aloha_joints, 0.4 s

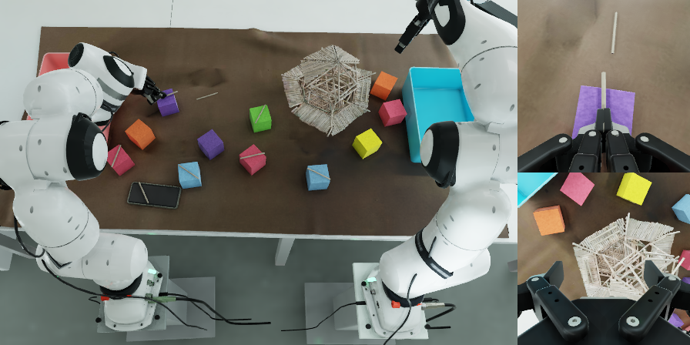R joints 11 11 -19 -82 17 86 121, 595 -382 338, -10 22 -97, -79 58 21, 88. L joints -8 7 5 -130 -49 143 102, 577 350 85, 24 -45 -86, -88 -47 0, 3. Camera -175 9 1197, 39 0 -92, 3 -100 1
[-0.132, 0.126, 0.082, -2.270, -0.860, 2.497, 1.776, 0.03, 0.197, 0.192, -0.329, -1.439, 0.294, 1.510, 2.110, 1.00]

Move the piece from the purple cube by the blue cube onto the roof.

[-0.180, 0.105, 0.038, -2.189, -0.770, 2.414, 1.518, 0.00, 0.197, 0.192, -0.329, -1.439, 0.294, 1.510, 2.109, 1.00]
